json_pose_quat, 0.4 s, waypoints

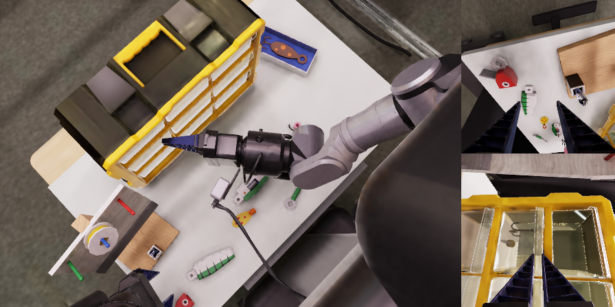R 399 43 196, 74 67 -7, 6 5 100, 13. L 205 262 87, -1 -28 -96, 98 -18 4, 55. Camera 178 82 1016, 14 -14 -98, -71 -71 0
{"right": {"position": [0.399, 0.043, 0.196], "rotation": [0.276, 0.299, 0.669, 0.622], "gripper": 0.013}, "left": {"position": [0.205, 0.262, 0.087], "rotation": [0.107, 0.764, 0.630, -0.094], "gripper": 0.055}}

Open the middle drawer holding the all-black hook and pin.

{"right": {"position": [0.380, 0.043, 0.196], "rotation": [0.275, 0.298, 0.670, 0.621], "gripper": 0.000}, "left": {"position": [0.205, 0.261, 0.087]}}
